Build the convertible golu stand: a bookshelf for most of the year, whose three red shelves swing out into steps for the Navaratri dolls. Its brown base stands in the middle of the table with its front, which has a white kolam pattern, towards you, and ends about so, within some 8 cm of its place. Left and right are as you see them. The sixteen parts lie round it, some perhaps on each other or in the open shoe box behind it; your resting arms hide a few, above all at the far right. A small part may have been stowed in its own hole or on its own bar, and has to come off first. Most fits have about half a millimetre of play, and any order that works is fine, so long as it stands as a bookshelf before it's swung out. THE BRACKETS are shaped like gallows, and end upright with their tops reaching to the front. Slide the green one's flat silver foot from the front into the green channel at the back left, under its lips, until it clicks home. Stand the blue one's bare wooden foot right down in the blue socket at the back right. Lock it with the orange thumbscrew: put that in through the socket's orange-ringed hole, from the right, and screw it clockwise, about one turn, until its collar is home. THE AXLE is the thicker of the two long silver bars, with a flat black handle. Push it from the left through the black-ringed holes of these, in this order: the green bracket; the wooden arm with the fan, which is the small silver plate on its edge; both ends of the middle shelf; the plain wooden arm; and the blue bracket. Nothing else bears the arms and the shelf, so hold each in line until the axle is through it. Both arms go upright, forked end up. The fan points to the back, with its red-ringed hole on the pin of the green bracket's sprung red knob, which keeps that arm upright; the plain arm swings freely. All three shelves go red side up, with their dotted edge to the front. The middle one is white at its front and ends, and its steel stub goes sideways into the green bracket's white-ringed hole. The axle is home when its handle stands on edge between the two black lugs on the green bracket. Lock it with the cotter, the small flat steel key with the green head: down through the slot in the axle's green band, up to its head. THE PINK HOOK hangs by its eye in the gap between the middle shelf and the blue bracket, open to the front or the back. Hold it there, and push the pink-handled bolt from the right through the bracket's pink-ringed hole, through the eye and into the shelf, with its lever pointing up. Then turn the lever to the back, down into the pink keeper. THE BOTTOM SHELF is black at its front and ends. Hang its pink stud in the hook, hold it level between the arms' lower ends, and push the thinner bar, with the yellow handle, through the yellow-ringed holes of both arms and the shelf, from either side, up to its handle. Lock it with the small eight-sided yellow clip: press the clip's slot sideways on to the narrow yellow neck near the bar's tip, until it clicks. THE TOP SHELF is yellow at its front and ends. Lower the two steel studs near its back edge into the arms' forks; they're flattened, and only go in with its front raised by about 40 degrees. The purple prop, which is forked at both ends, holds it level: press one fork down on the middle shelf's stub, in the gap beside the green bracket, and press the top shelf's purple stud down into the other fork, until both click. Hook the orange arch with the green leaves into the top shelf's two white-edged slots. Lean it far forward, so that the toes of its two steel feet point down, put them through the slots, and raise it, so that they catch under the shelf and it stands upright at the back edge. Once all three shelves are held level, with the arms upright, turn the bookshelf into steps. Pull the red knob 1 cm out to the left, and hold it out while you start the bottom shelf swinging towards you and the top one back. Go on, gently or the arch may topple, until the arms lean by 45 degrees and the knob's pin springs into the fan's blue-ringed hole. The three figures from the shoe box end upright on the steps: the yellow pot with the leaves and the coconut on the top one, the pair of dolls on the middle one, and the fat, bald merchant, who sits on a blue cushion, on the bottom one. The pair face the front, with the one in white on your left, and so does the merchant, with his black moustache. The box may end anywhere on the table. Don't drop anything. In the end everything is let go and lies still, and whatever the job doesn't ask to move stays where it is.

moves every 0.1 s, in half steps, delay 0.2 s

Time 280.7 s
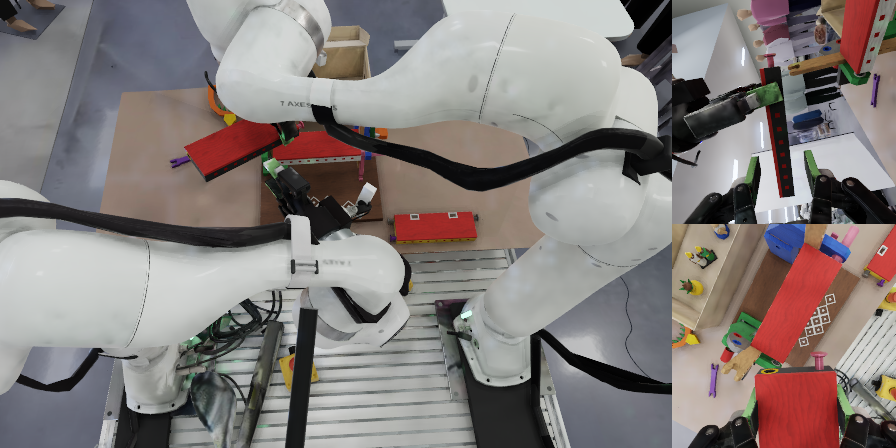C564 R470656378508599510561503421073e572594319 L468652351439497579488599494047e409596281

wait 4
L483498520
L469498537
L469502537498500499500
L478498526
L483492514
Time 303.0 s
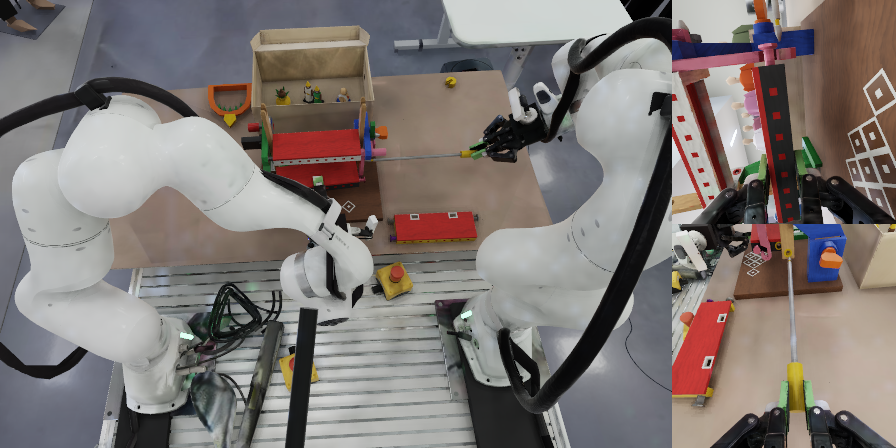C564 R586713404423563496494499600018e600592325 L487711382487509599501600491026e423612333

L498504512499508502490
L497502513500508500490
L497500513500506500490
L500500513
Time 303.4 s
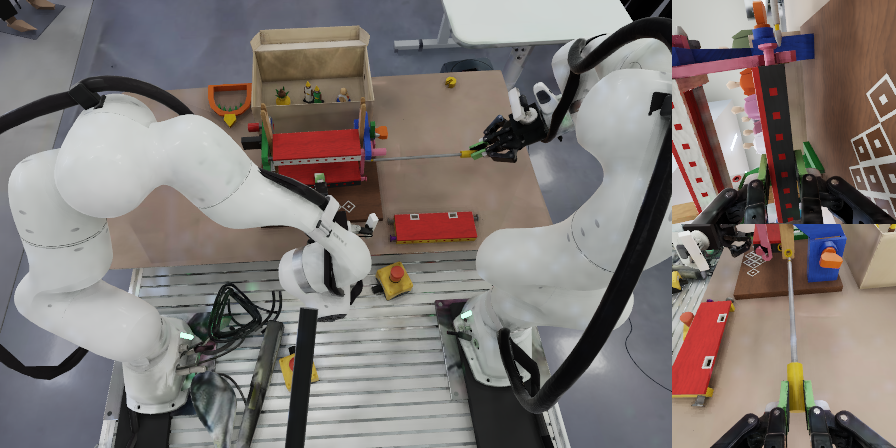C564 R586713404423563496494499600018e600592325 L487712384490509599500600491026e422611333

L498500512500504500490
L498500514
L500502513
L500500513
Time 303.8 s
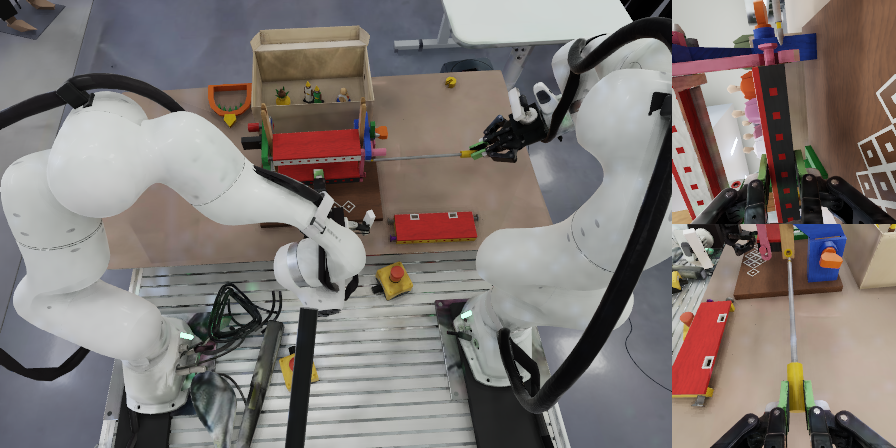C564 R586713404423563496494499600018e600592325 L487711387493509599500600491026e420610333

L501506511
L499510510
L501510508
L501510498
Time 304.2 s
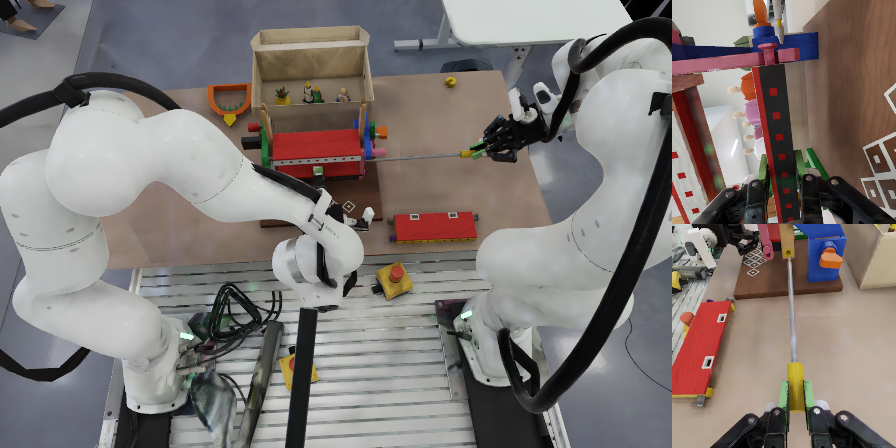C564 R586713404423563496494499600018e600592325 L487712389493509599500600491026e420610333

L502510491
L501508490
L499506494
hold
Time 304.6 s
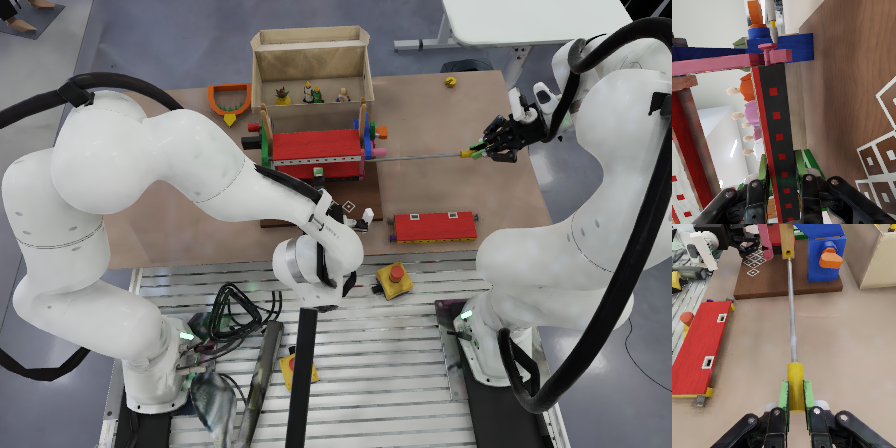C564 R586713404423563496494499600018e600592325 L487713389494509599500600491026e420611334

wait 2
R493500499499500504490
R487500500498500506490
R489500501
R490502502
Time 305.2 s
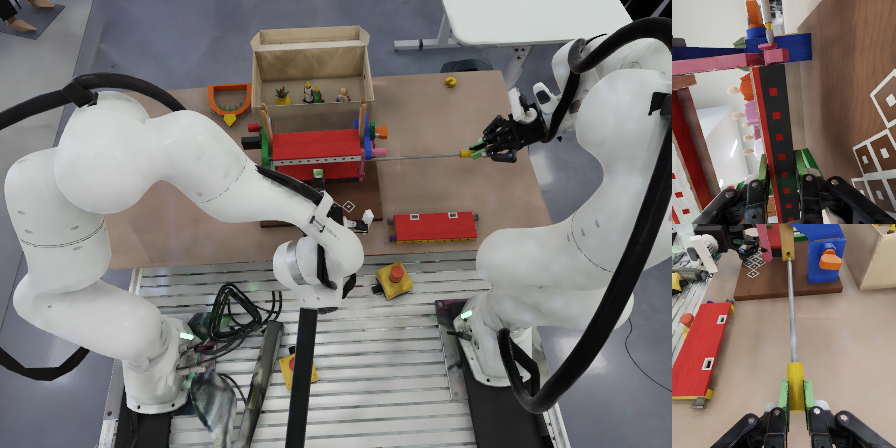C564 R585713404422562496494500600018e600592325 L487714389494509599500600491026e421612334

R489500501
R489500501
R487500500
R486500501
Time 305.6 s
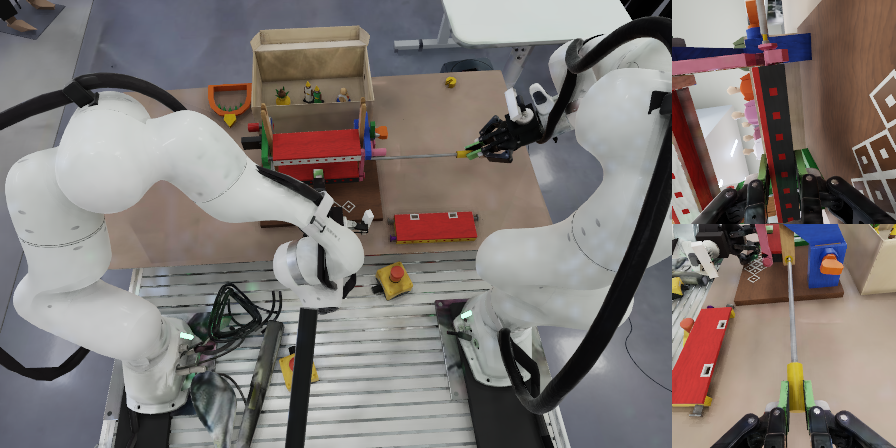C564 R583713404421561495494500600018e599592325 L487714389493509599500600491026e421612335

R487502500
R487502500
R487500500
R487500500
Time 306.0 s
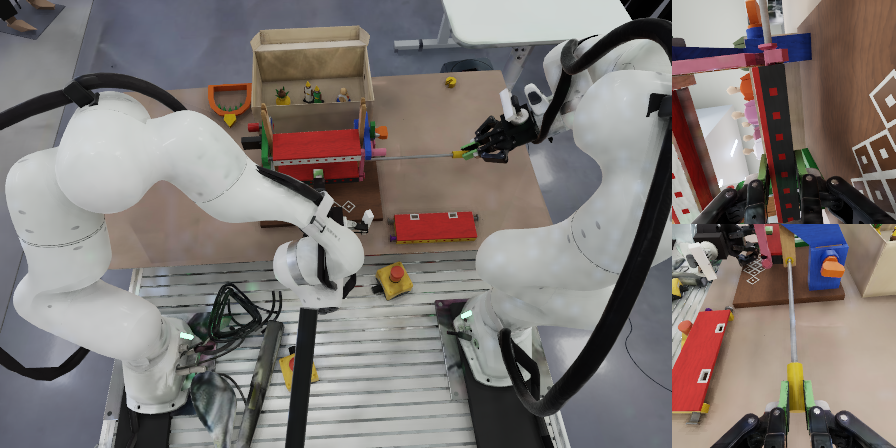C564 R580713404421561495494500600018e599592325 L487714388493509599500600491026e421612335

R487500500
R487500500
R487500500
R492500501
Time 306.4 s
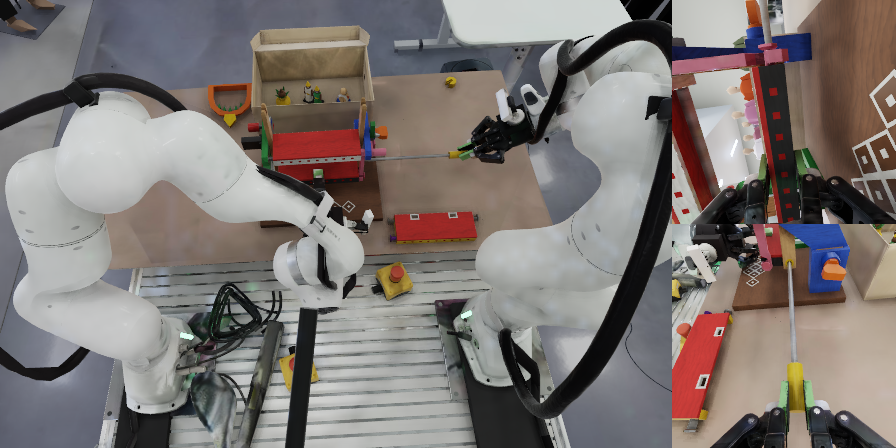C564 R578713404421561495494500600018e598592325 L487714389493509599500600491026e421612335

hold
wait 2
R472500500
R442500498
R443500497
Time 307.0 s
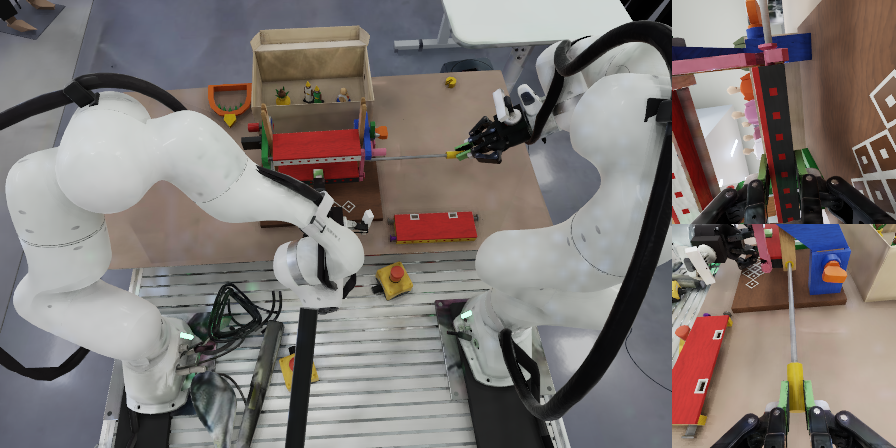C564 R576713404421561495494500600018e597592324 L487714389493509599500600491026e421612335

R447500495
R444500495
R447500498
R446500496
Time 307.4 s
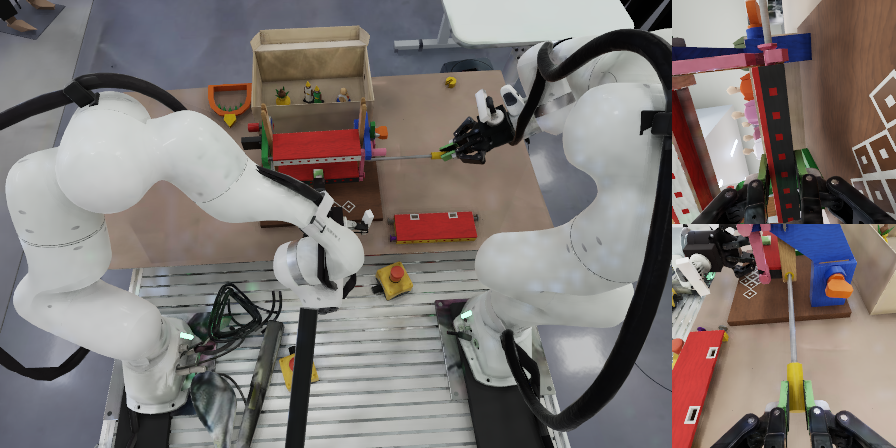C564 R565713403421561495494500600018e594591322 L487714388493509599500600491026e421612335

R443498497
R449500496
R449500496
R454498496500500503490
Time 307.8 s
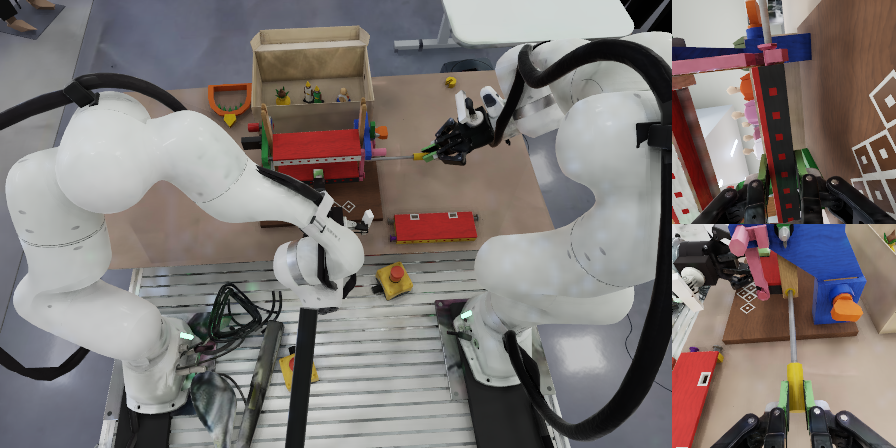C564 R553713403421561495494500600018e591591320 L487714388493509599500600491026e421612335

R449500496
R470502498
R477500499
R476500498
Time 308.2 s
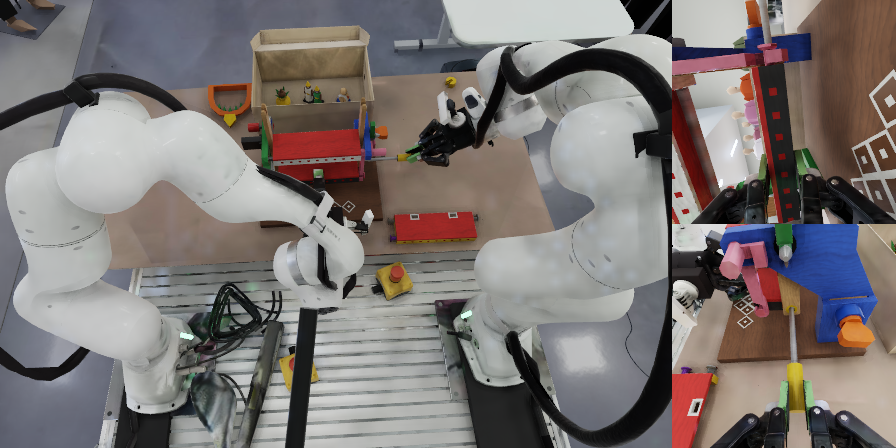C564 R544713402421561495494500600018e589591319 L487714388493509599500600491026e421612335

R470500498
R477500499
R484500500
R483500499
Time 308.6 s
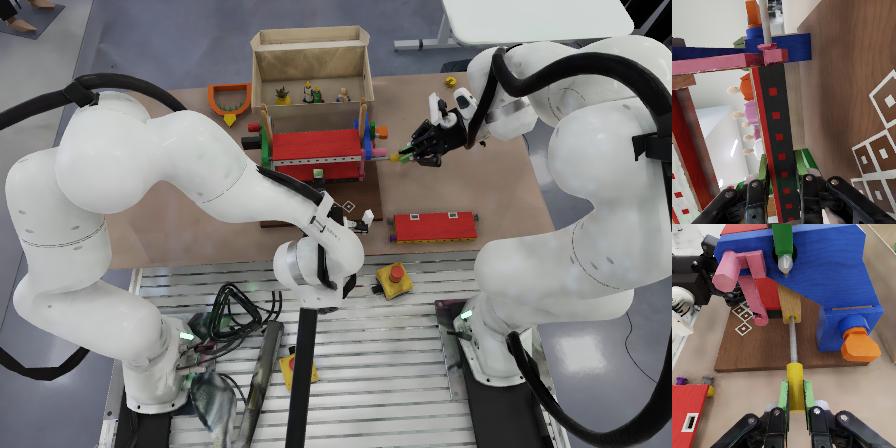C564 R539713402421561495494500600018e589591319 L487714389493509599500600491026e421612335

R483500499
R483500499
R486500498
R491500498
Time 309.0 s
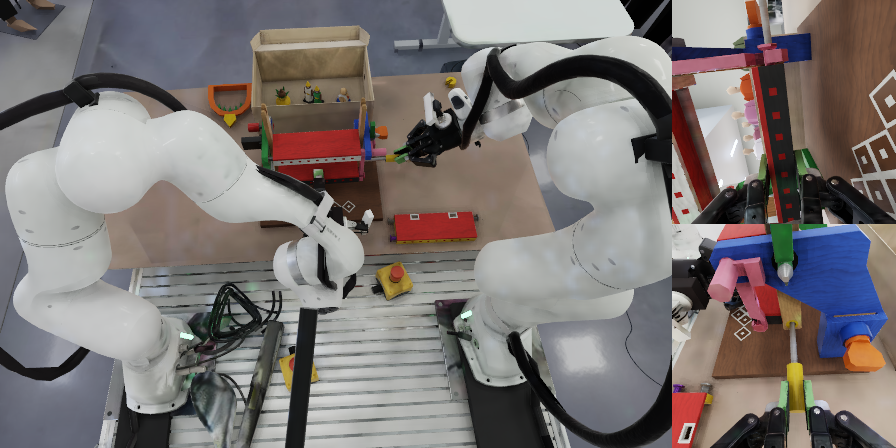C564 R537713402420560495494500600018e588591319 L487714388493509599500600491026e421612335

hold
hold
hold
R496500502500500503490
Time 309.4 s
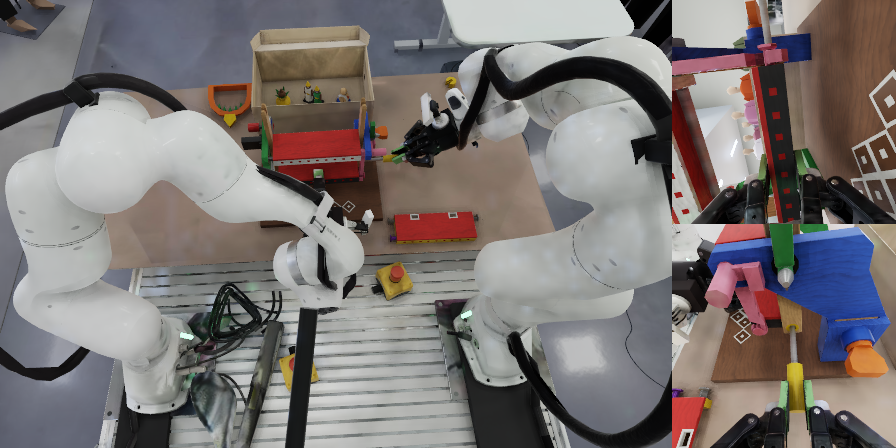C564 R535713401420560495494500600018e588591319 L487714388493509599500600491026e421612335

R489500504502498504490 L500498500
R485500503
R482500503
R487498503
R487500503
R486500501
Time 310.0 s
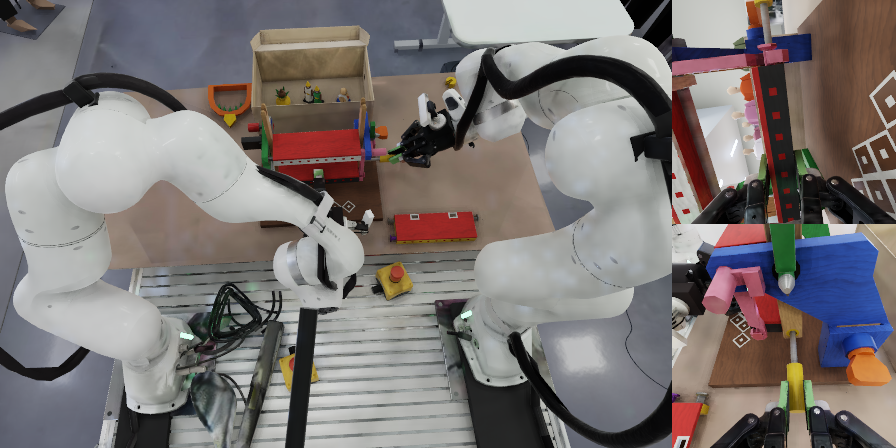C564 R533713401420559495493499600018e588591320 L487714388493509599500600491026e421612335

R486500501
R486500501
R486500501
R487500503
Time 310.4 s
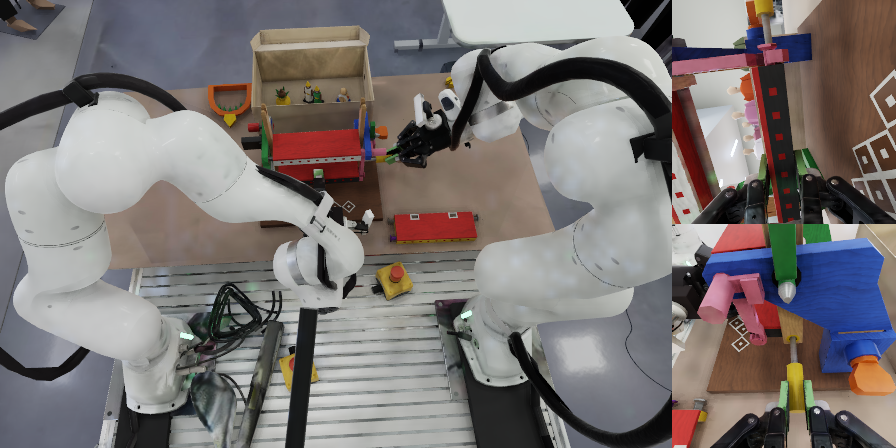C564 R531713401420559495493499600018e587591320 L487714388493509599500600491026e421612335

R486500501
R486500501
R487500503
R486500501
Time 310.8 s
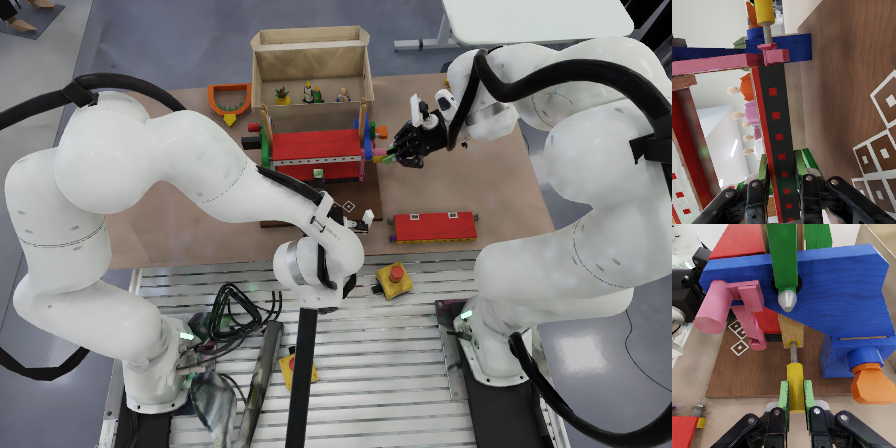C564 R528713401420559495493499600018e587591320 L487714388493509599500600491026e421612334

R486500501
R486500501
R490500502
R496500502
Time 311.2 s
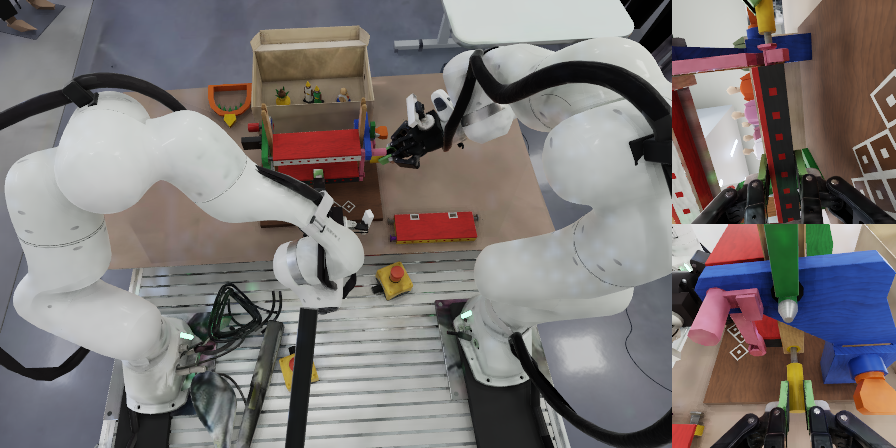C564 R526713401420559495493499600018e587591320 L487714388493509599500600491026e421612334

hold
hold
hold
hold
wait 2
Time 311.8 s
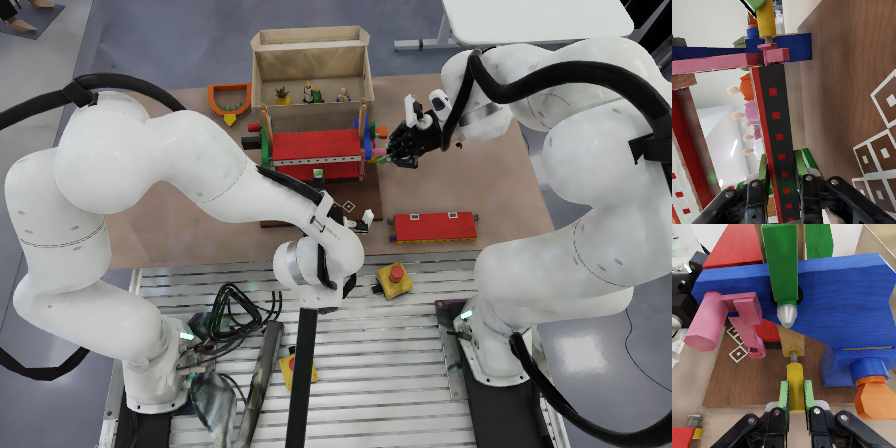C564 R525713401420559495493499600018e587591320 L487714389493509599500600491026e421612334

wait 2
L501500498500500500514
L501500498500500500512
L501500498500500500512
L500502500500500500505
L497502500
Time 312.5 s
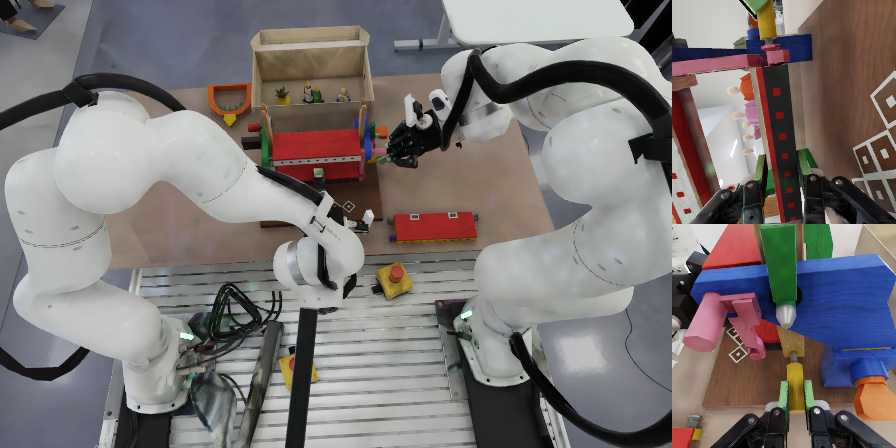C564 R525713401419559495493499600018e587591320 L487714388494509599500600491035e421612334

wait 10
R494500501
R490500499
R487500500
R484500500
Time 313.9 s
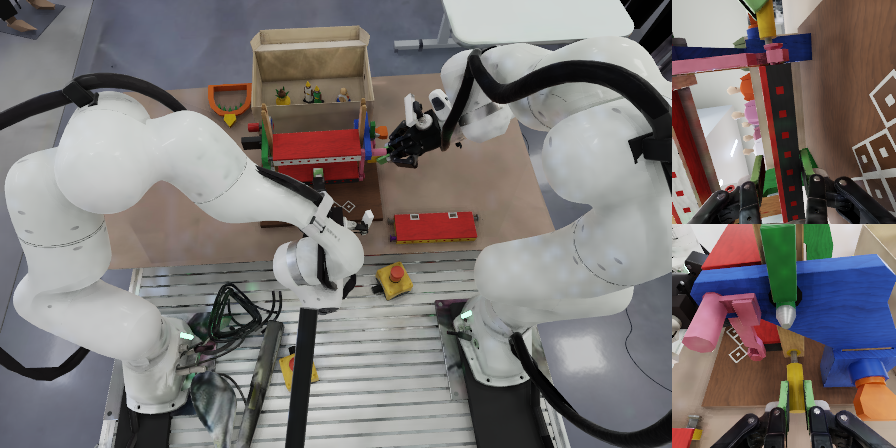C564 R525713401419559495493499600018e587591320 L487714388493509599500600491038e421612334

R484500500
R484500500
R486500501
R483500502
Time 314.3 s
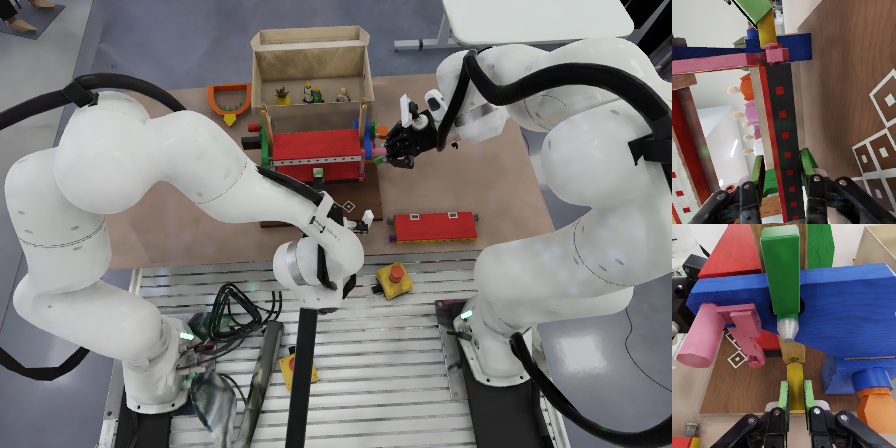C564 R523713401420559495493499600018e586591320 L487714388493509599500600491038e421612334

R485500503
R490500502
hold
hold
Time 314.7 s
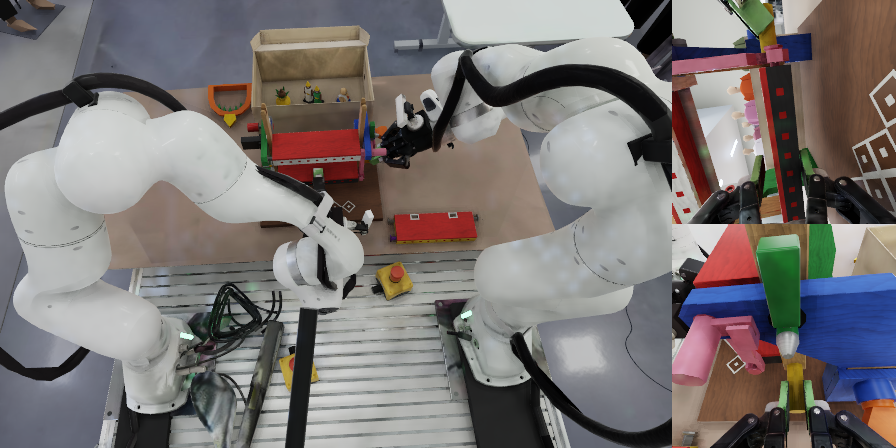C564 R520713401420559495493499600018e586591320 L487714388493509599500600491038e421612334

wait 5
R500498500
hold
R502498501500500500514
R502498501500500500512
R500498500500500500512
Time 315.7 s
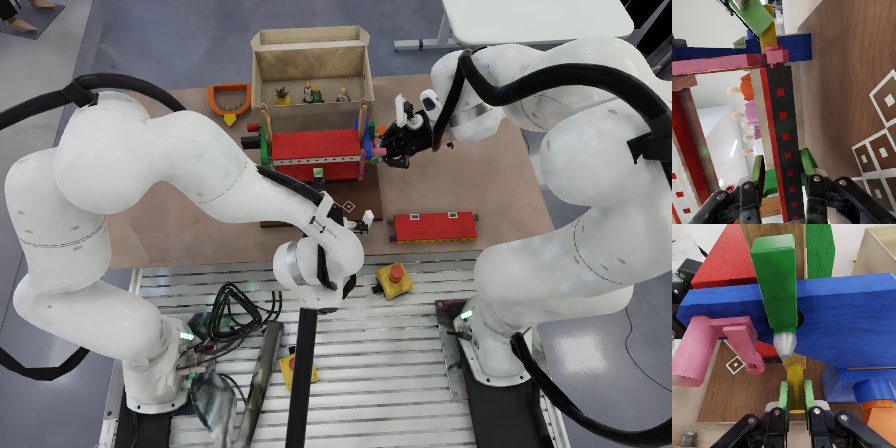C564 R520713401419559495493499600018e586591321 L487714388493509599500600491038e421612334

R504502495500500500505
R507504495
R507502498
hold
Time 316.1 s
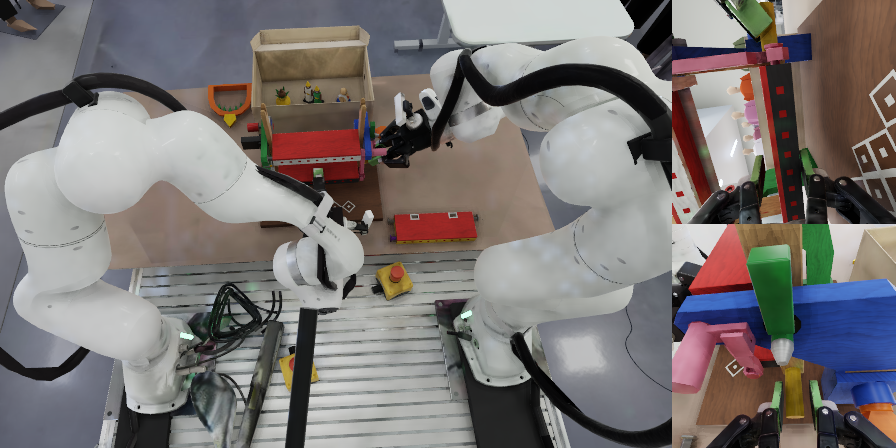C564 R520713401419559495493499600030e586591321 L487714388493509599500600491038e421612334

hold
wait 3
R524484502 L503496471
R549466504 L505494441
R540470502 L502492447
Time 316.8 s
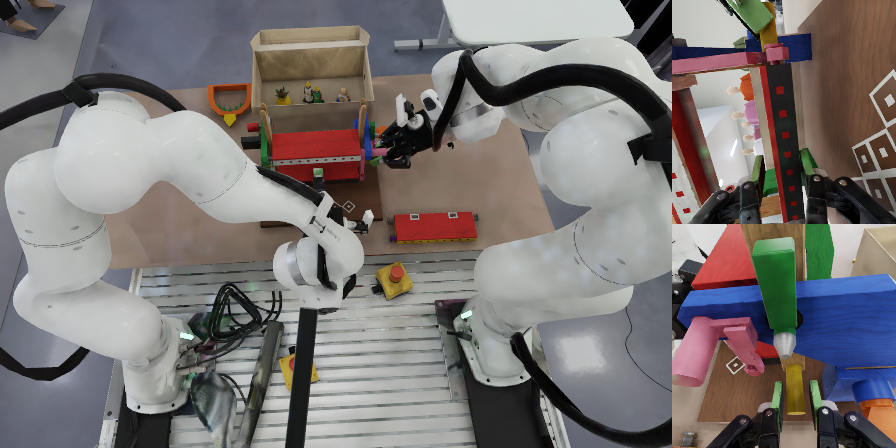C564 R521713401419559495493499600030e586591320 L487714388493509599500600491038e421611334

R543490499496504492500 L492482460494498492500
R553508502493510484500 L484474469483496486500
R567498507493512484500 L485464459480498486500
R566500505492512485500 L488468464488500490500
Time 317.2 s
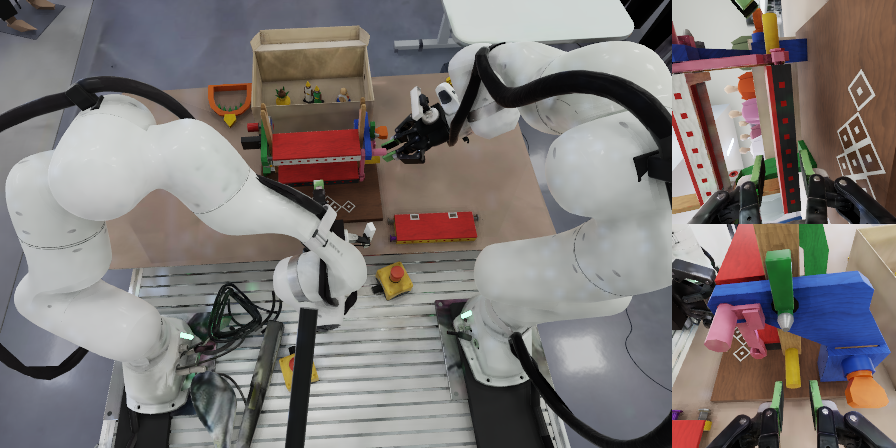C564 R530709402421562496496501600030e587591315 L487712378493513599503599487038e421609330

R564512504490514481500 L487482478489500491500
R566514508491514480500 L489488488489500491500
R562510516491516480506 L490480484489500491500
R563510527490518478506 L490476478489498491500
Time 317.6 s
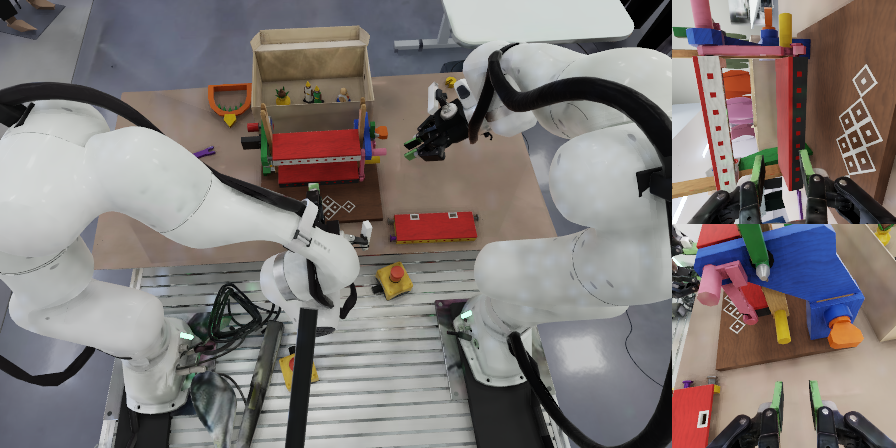C564 R545710403429571499506507600030e587590310 L485706372494523597511597478038e412599314

R551510527491514482500 L491482482491498492500
R538508539491512482500 L491482482491500492500
R535510555491516480500 L487486481486498491500e467508399
R529508556493514481500 L490484487488498493500
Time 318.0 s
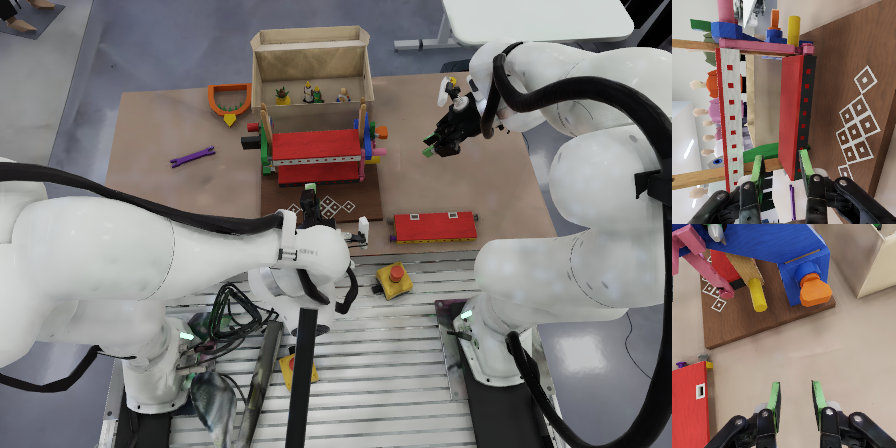C564 R556712408440580502518511598036e587590310 L484702369496530595517594471038e407595285

R522506555491512482500 L494478482492500494505
R521506562490514481500 L488486483491500492505
R519506571490514481500 L489482485489500491500
R519508571491514482506 L488472474485500487500
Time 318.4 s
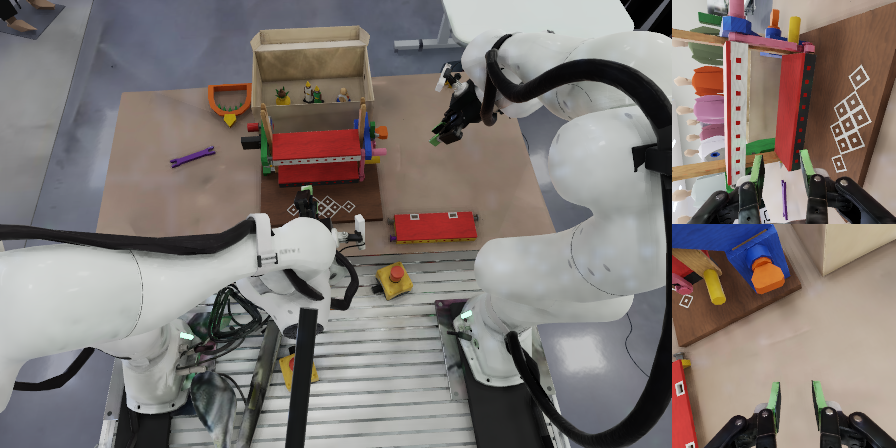C564 R563713418452588503530514594036e588591317 L483699366497537593522591464041e401596271

R522508570491514480506 L484468466480498483500
R518504569491514480500 L483460465480498483500
R516506571490514481500 L481462463480498483500
R519506571490516481500 L484466463478498482500
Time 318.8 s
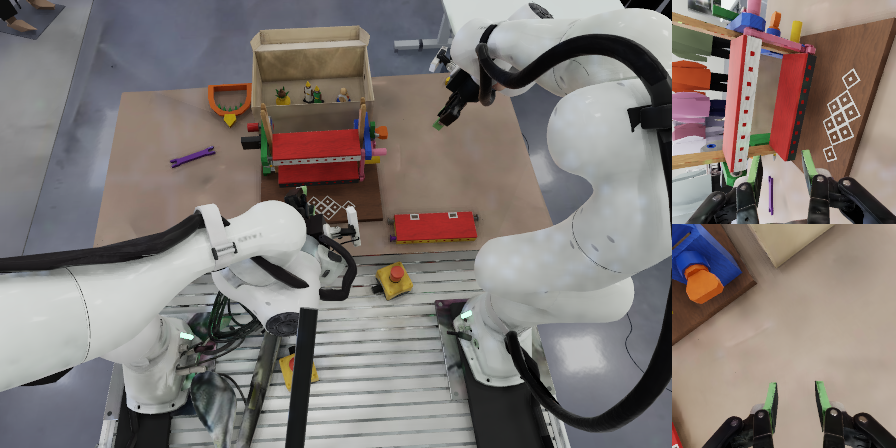C564 R567714432465594501542515590042e591593328 L481694361500548588531583455043e390599262

R518504569493514481500 L486464467480500483500
R518504569493514481500 L480466471480500483505
R518506569490516481500 L481468473477500484505
R519506571490514481500 L480466478477500484500
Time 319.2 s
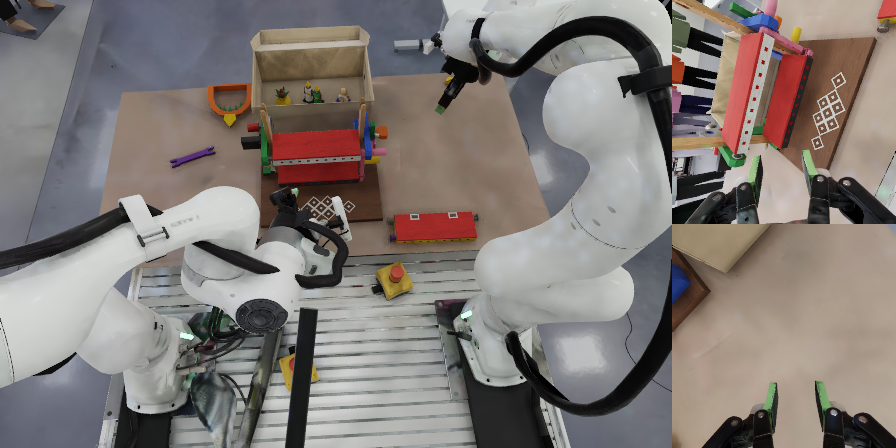C564 R571715446478597498553513583042e594597340 L478686354506559581541572444043e374602257

R518506572490514481506 L476468488480498483500
R519504571491516480506 L470470501480498483500
R516504571491514480500 L471470507480500483500
R513506563493512484500 L466464513475500480500
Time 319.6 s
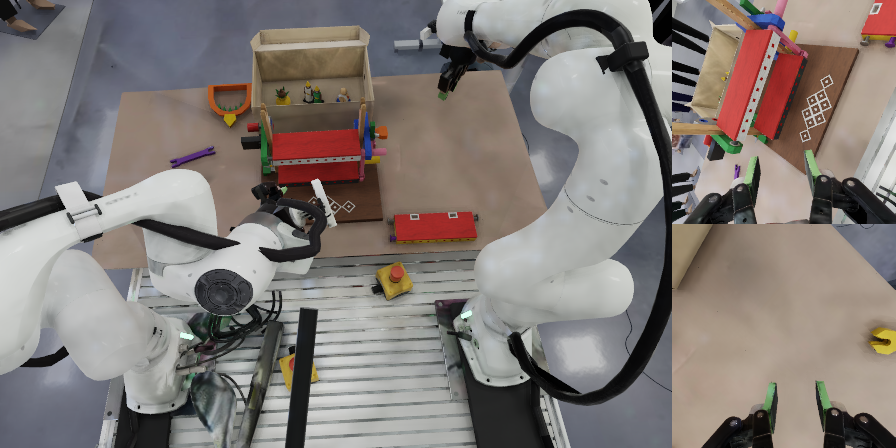C564 R576716459491599493564511576046e595605353 L474680351512569571550558435048e360606258

R512504554493510486500 L458460519471500476500
R507500532496506492500 L469474516479502485500e444524524
R506502534495506491500 L471476513480502486500
R507504535495508491500 L473474514480498483500
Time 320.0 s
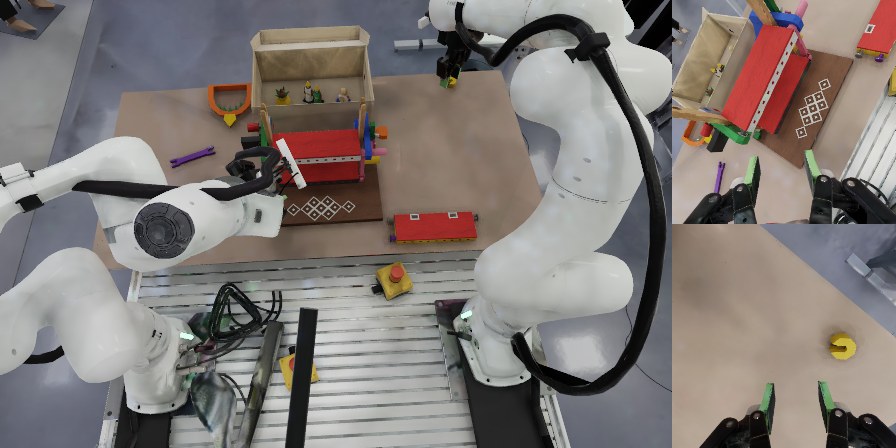C564 R580716470501599489571507570049e593614364 L466672355522578559557539428048e348612260

R506506536496508492500 L469468521480500483500
R505506535496506492500 L485488503491502492500
R506502534495506491500 L504502493
R503502537495506491500 L504502498
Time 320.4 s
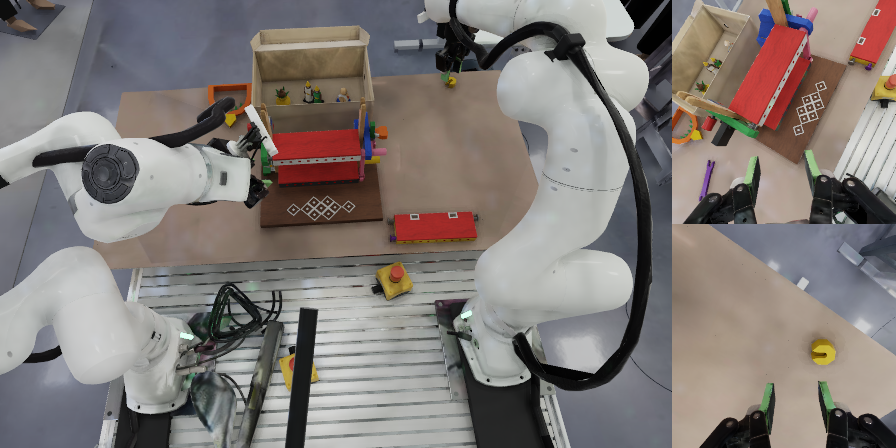C564 R582717476507599486575504566049e592621370 L461667359530582550561524424048e340616263

R501506524498504496500
R502502517498504496500
R501498514
R502502520498504496500 Le493500512
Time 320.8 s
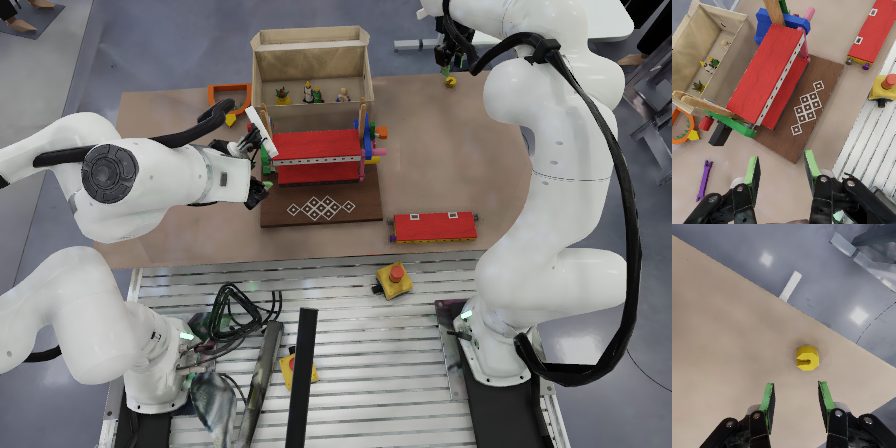C564 R583717481511598483577502563049e590629376 L461667358530582549560524424048e339616264

R500506518498504496500 Le493500512
R500504518498504496500
R497502519498502496500
R500504516
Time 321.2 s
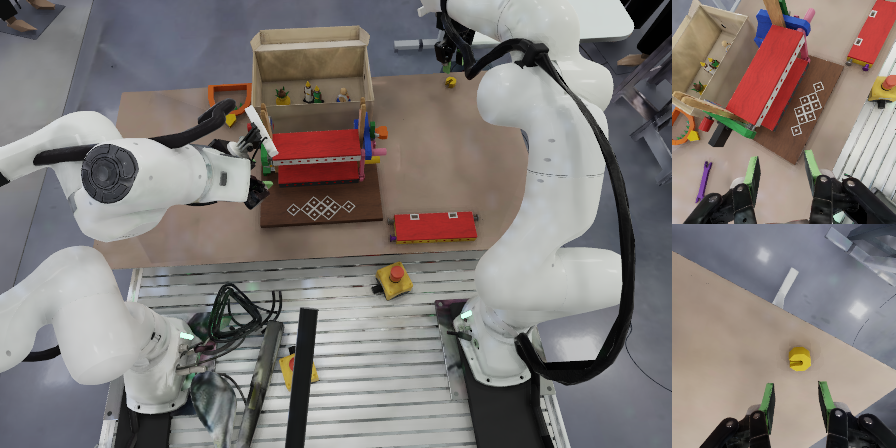C564 R584717484514597481579501561049e589634379 L461668358530582549560523424048e339616265

R498504509
R497502503
hold
R496502502
